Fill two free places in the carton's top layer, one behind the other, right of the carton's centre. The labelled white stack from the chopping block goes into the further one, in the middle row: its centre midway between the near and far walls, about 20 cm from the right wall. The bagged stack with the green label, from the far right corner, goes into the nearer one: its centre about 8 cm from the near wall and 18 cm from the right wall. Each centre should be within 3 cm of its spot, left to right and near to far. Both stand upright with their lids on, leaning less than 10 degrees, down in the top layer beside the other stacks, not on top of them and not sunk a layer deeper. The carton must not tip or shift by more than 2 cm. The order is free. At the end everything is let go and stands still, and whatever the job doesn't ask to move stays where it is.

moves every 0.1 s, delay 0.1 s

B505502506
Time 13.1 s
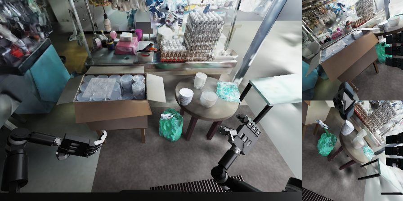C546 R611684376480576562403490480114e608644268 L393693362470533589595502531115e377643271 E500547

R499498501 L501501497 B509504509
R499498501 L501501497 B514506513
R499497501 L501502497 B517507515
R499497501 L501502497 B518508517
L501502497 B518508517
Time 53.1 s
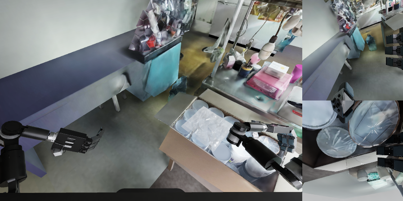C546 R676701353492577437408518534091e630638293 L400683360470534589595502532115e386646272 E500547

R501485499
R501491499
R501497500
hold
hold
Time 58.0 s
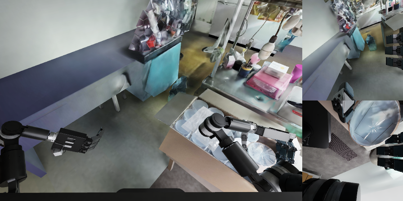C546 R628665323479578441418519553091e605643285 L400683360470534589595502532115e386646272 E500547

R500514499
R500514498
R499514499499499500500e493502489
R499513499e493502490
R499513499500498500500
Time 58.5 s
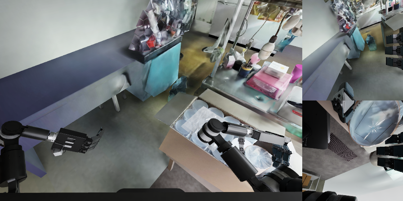C546 R628673323480578440417519552091e604644281 L400683360470534589595502532115e386646272 E500547

R499513500
R498514500500498500500
R498514501500498500500
R499514500499498500500
R499514500499498500500
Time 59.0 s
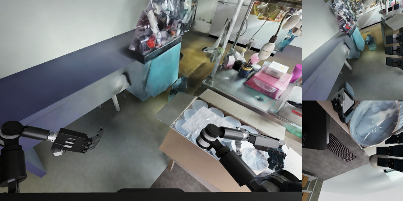C546 R627680323482577439415519550091e603644278 L400683360470534589595502532115e386646272 E500547

R498514501500498500500
R498513501
R498513501500498501500
R498513501500497501500
R498513500500497500500
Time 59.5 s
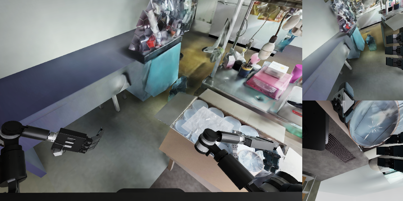C546 R626687323484577439414519547091e602645276 L400683360470534589595502532115e386646272 E500547

R499513500500497500500
R499514501500497500500
R498514501500497500500
R498512501500497500500
R499512501499497500500
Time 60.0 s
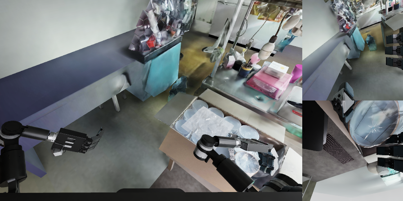C546 R626694324487577438411518542091e601645274 L400683360470534589595502532115e386646272 E500547

R499512501499497500500
R498511500500497500500
R498510500
R499509501
R500505501
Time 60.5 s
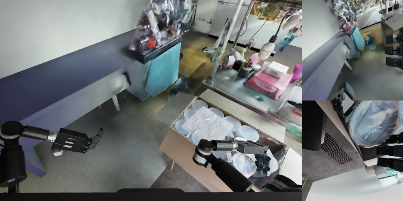C546 R625701324490577437409519538091e601645273 L400683360470534589595502532115e386646272 E500547

R500503500
R500503500
hold
hold
R499499500500500500515
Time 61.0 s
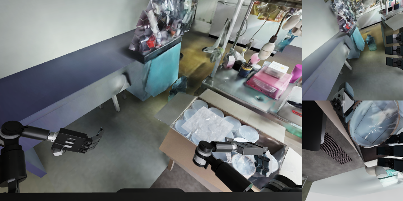C546 R625702324490577437409519538091e600645273 L400683360470534589595502532115e386646272 E500547

R499499500500500500515
R499500500500500500514
R498500500500500500511
R498499500
R498498500
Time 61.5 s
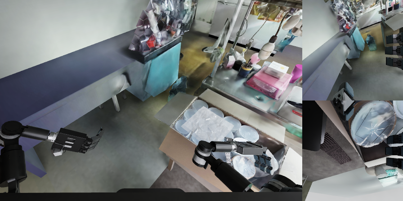C546 R625702324490577437409519538114e600645273 L400683360470534589595502532115e386646272 E500547

R499494500
R500491500
R500488500
R500486500
R500486500
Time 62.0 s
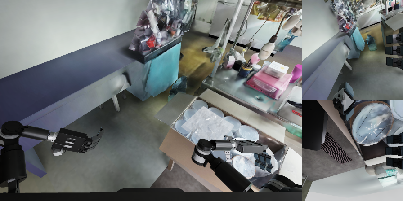C546 R623698324490577437409518537114e600645273 L400683360470534589595502532115e386646272 E500547

R500492500
R500497500
hold
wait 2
R501494500502498500500
R502488502504496500500
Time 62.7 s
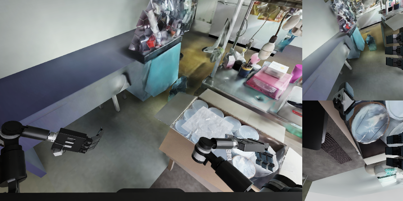C546 R623695325490578438409518537114e601645272 L400683360470534589595502532115e386646272 E500547

R503487502505495500500
R504487502505495500500
R503489501504496500500
R503489502504496500500
R503487502504495500500
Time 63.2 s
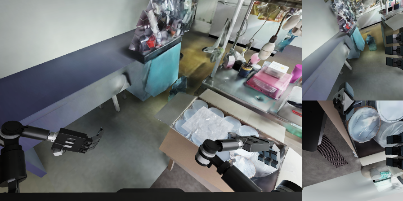C546 R625688326495583444406515531114e606646267 L400683360470534589595502532115e386646272 E500547

R504486502505495500500
R503487503505495501500
R503490502503496500500
R503489502504496500500
R503487502505495500500
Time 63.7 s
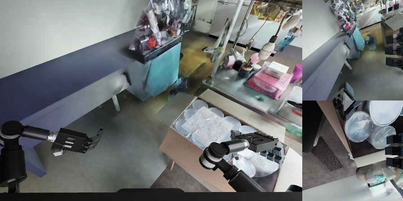C546 R626682327498587450404512524114e611647263 L400683360470534589595502532115e386646272 E500547

R503486502505494500500
R503486502505494500500
R503490502503496500500
R502496501
hold
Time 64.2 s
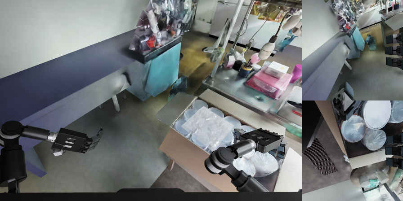C546 R628676328502590456402510517114e616647260 L400683360470534589595502532115e386646272 E500547

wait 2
R499504496500505503500
R499508492499509505500
R499509490498511506500
R499510491498511506500
R499510490498511506500
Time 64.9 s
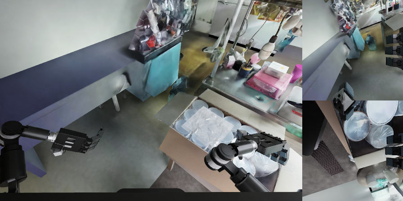C546 R628679325491589455404505528114e614647261 L400683360470534589595502532115e386646272 E500547

R499510490497510506500
R499510491497511506500
R499510491498511506500
R498509490498511505500
R498510490498511505500
